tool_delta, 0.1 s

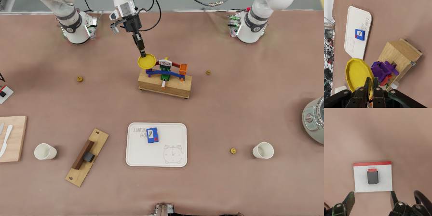R -911 972 448, 0 100 1, 59 0 81, 60. L -104 816 557, 28 74 -61, -27 67 69, 5. Camera 1050, -2 94 33, 100 2 0

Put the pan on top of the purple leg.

R500500500500500500501 L490503498498507508495
